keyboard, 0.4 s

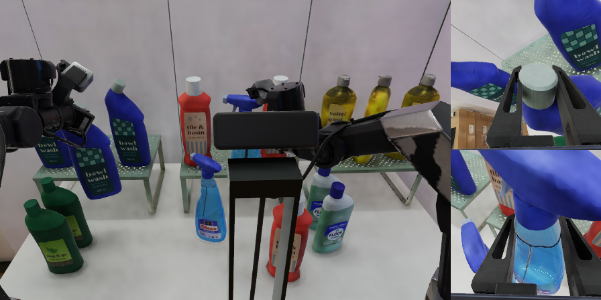R 45 347 620, -47 29 83, 87 0 49, 40. L -322 305 614, -3 34 94, 84 52 -16, 30. Camera 692, 0 56 83, 100 0 0

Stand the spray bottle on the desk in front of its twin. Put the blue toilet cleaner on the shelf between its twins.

R> a8 f32 s47 q5 x40 L> a30 r24 w34 q1 x30
